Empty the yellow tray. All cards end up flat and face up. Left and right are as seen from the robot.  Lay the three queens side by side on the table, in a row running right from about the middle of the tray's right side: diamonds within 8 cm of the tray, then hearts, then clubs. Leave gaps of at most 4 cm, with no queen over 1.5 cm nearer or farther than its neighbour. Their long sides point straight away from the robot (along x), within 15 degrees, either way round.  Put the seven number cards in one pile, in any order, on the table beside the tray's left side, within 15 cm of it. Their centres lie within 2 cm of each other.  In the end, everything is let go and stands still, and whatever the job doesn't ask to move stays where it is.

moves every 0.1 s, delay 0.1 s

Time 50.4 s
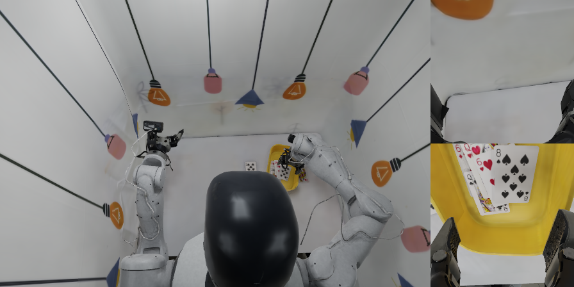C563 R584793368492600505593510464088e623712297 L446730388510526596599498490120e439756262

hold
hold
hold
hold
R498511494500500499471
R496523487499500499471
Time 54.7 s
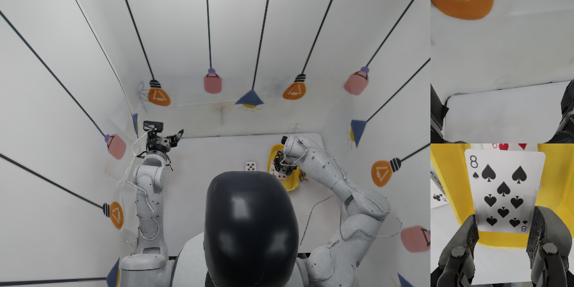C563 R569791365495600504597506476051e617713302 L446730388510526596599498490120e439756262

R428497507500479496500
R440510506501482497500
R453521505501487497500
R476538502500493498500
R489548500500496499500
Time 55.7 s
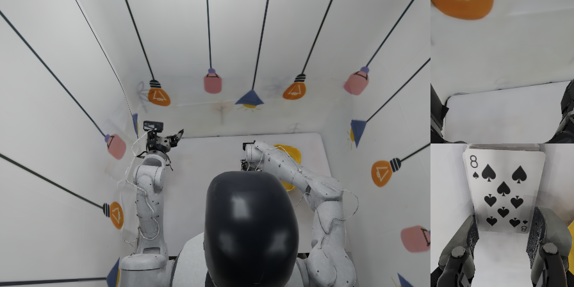C563 R542810368500600504600499503051e593721313 L446730388510526596599498490120e439756262

hold
R498500501
R498500501
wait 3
R500500500500500500514
R500500500500500500509
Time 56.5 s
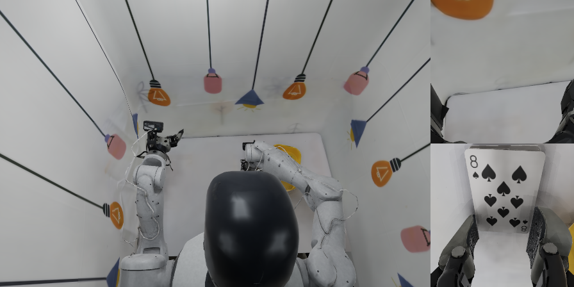C563 R542810368500600504600500503058e593721313 L446730388510526596599498490120e439756262

hold
hold
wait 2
R500484500
R500469500
R504459503
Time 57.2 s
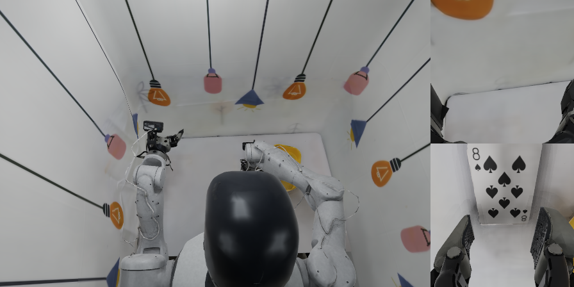C563 R541805367500600504600500503060e596719313 L446730388510526596599498490120e439756262

R509457502500500501500
R522468502500502503500
R532478503501503504500
R548492502500504506500
R555498501500505508500
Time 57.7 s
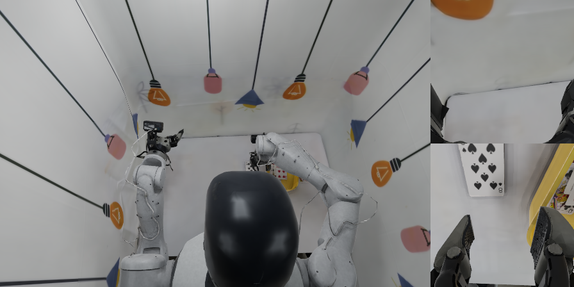C563 R553791369494600504600506502060e608712309 L446730388510526596599498490120e439756262

R561503501500507508500
R557503500500506508500
R546502500500504505500
R537502501499503503500
R517501500
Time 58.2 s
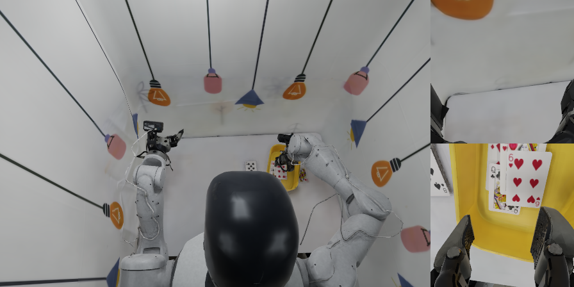C563 R578792369483598506598517495060e622711299 L446730388510526596599498490120e439756262

R507501499
hold
hold
hold
hold
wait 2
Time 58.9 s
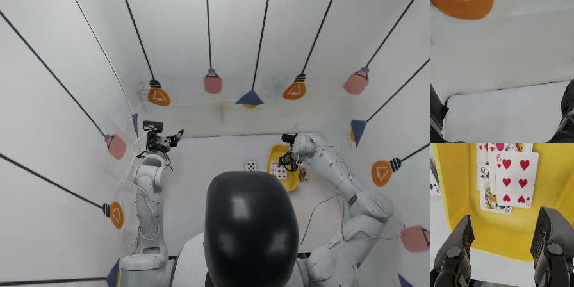C563 R580793369483598505598518494060e622712299 L446730388510526596599498490120e439756262

hold
R501513500499500493500
R501527500499500487500
R497536499499499488500
R498539499499499491500
R500531498499500495500
R500521498
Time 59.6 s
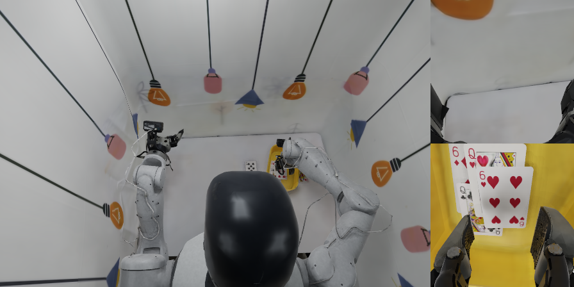C563 R580809369499600503600501493060e616716303 L446730388510526596599498490120e439756262

R501512500
R499508500
R498504501
R499502501
hold
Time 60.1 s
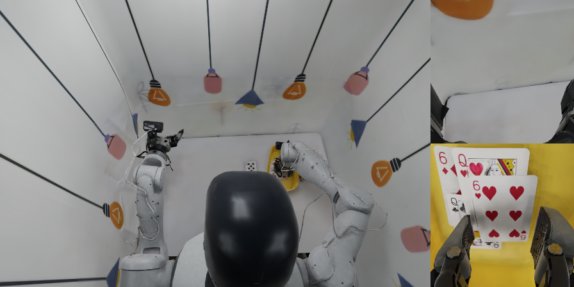C563 R580811368500600503600501493060e614718303 L446730388510526596599498490120e439756262

hold
R499500501500499500495
R499500501500499500495
R500500501500500500495
R501500500500500500495
R501500500500500500495
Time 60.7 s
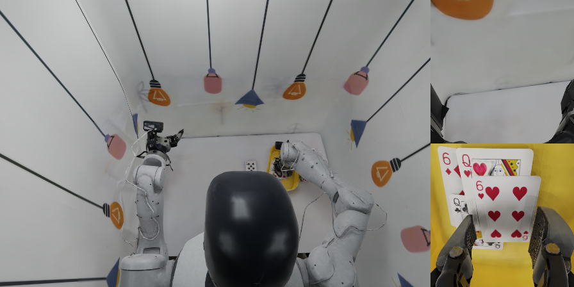C563 R580811369499600503600501493053e614718303 L446730388510526596599498490120e439756262

R500500500500500500495
R500500500500500500495
R500500500500500500495
R500500500500500500495
R500500500500500500495
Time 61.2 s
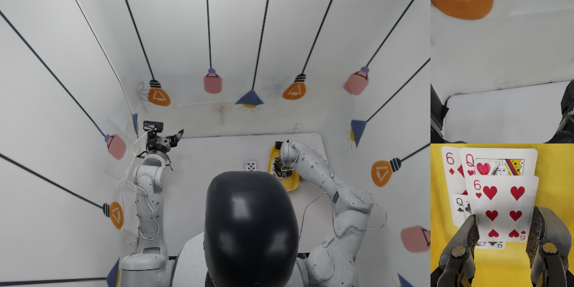C563 R580811369499600503600501493050e614718303 L446730388510526596599498490120e439756262

R500500500500500500508
hold
hold
hold
R500488500
R500475500
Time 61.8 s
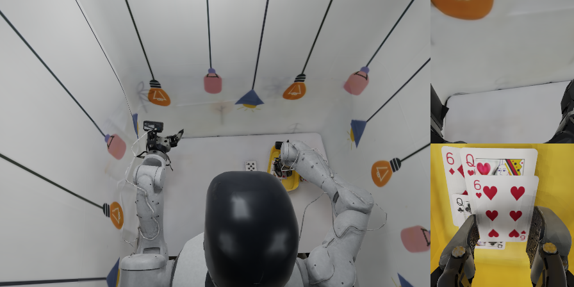C563 R580809368499600503600501493050e615716303 L446730388510526596599498490120e439756262

R497459502
R495451503
R480459505501498500500
R467470506501497500500
R448485505500495500500
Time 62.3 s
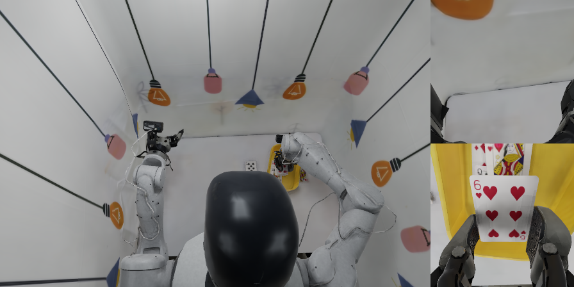C563 R573792369500600502600500494050e614711305 L446730388510526596599498490120e439756262

R439494506501495500500
R438500505500495500500
R442502505500495500500
R456515504500497500500
R467528503500498500500
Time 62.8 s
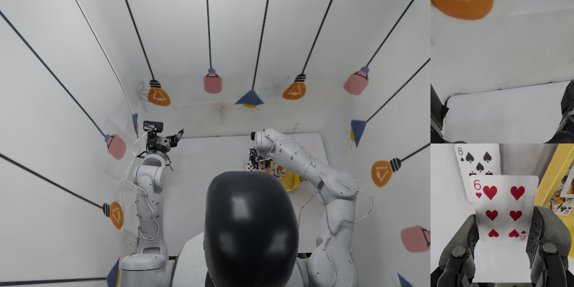C563 R544795372500600503600500502050e598714314 L446730388510526596599498490120e439756262

R485539500
R494541499
R500531498
R498520498
R497508500
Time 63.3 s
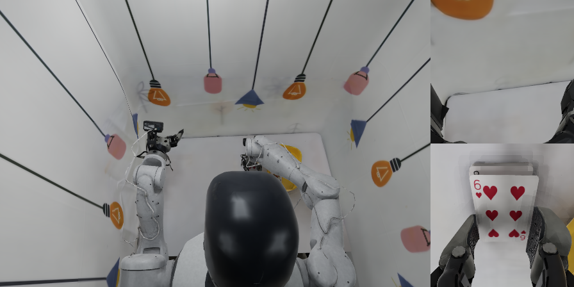C563 R542809372500600503600500502050e590720314 L446730388510526596599498490120e439756262

R498503500
hold
hold
R498499501
R498499501
hold
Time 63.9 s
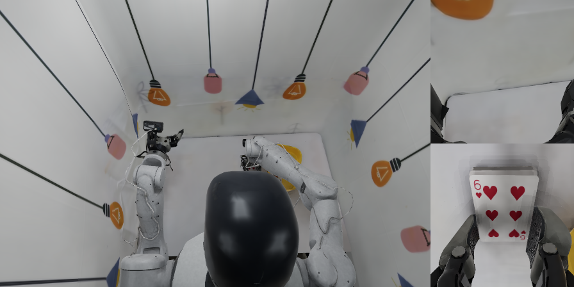C563 R541810372500600502600500502050e589721314 L446730388510526596599498490120e439756262

hold
hold
R500500500500500500514
R500500500500500500509
R500500500500500500505
hold
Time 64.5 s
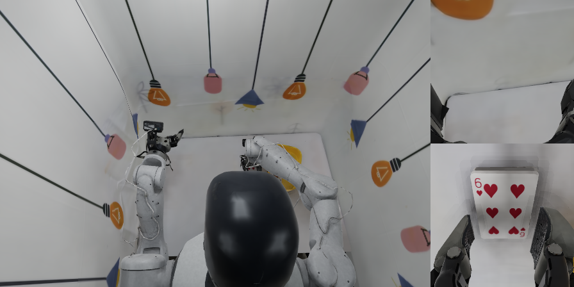C563 R541810372500600503600500503060e590720314 L446730388510526596599498490120e439756262

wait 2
R500485500
R500471500
R504461502
R509459502
R521468502
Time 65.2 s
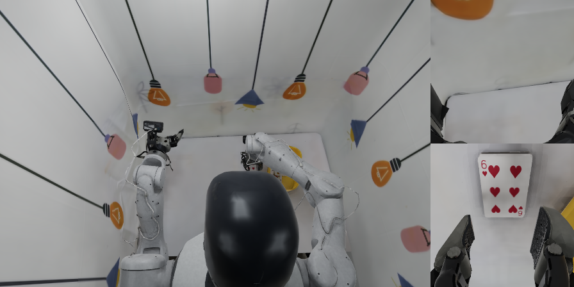C563 R543795372500600502600500503060e596715314 L446730388510526596599498490120e439756262

R530478502501502500500
R546492501500504500500
R554499501500505501500
R557502501500505500500
R554503500500505500500
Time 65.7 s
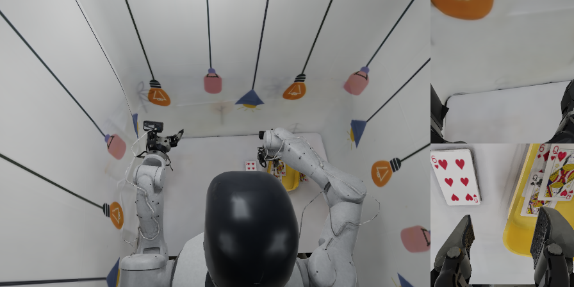C563 R564792373499600503600501497060e608711310 L446730388510526596599498490120e439756262

R543502500500503501500
R534502500
R517501499
R506501499
hold
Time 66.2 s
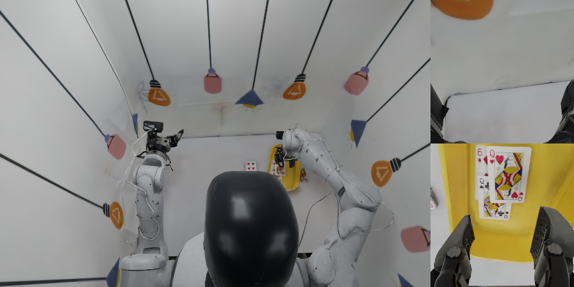C563 R578793373499600504600501495060e615711305 L446730388510526596599498490120e439756262

hold
R501514499499502500500
R502528499
R502538497
R501540497498501499500
R500532497
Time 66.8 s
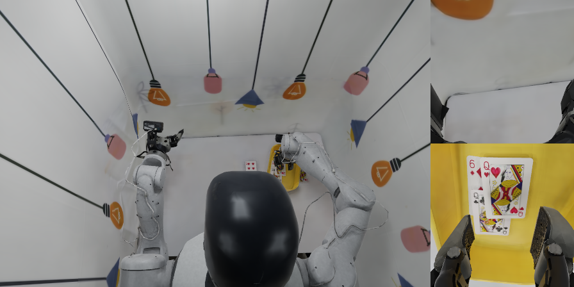C563 R579807373500600503600501493060e612715306 L446730388510526596599498490120e439756262

R500522497
R500512499
R500508499
R500504499
R500502499
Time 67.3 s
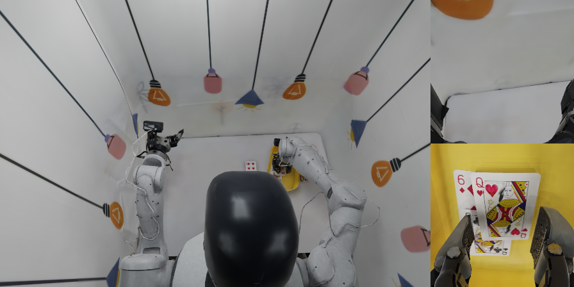C563 R579812373500600502600500493060e609718306 L446730388510526596599498490120e439756262

hold
hold
R500501499500500500495
R500501499500500500495
R500500499500500500495
R501500499500500500495
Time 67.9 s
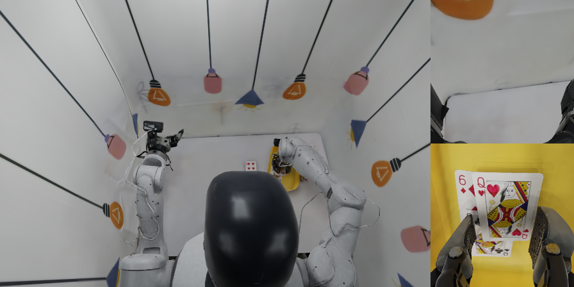C563 R578812373500600502600500493054e609719306 L446730388510526596599498490120e439756262

R501501499500500500495
R501501500500500500495
R501501500500500500495
R501500500500500500495
R501500500500500500495
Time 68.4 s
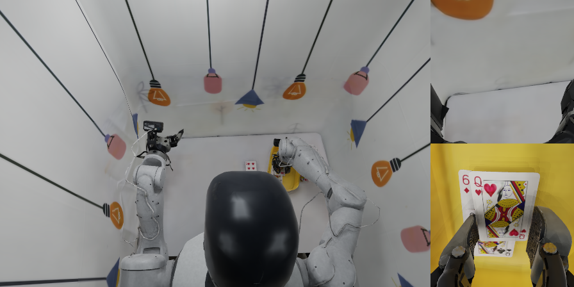C563 R578812373499600502600501493050e609719306 L446730388510526596599498490120e439756262

R501500500500500500495
R501500500500500500508
hold
hold
hold
